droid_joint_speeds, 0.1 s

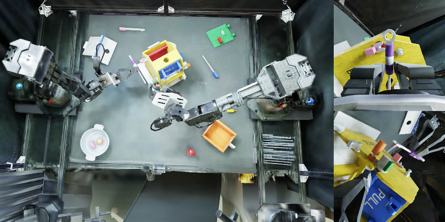R joints 20 15 12 -64 60 -19, 1 24 171, 63 52 -58, 0 74 67, 62. L joints -12 12 69 -46 -85 -59, 80 118 149, 55 -84 0, -34 -22 91, 13. Camera -267 -11 1064, 19 0 -98, 2 -100 1

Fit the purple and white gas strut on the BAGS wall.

[0.01, 0.00, -0.01, 0.01, 0.01, -0.01, 0.00, 0.03, 0.00, -0.03, 0.02, 0.02, 0.02, 1.00]
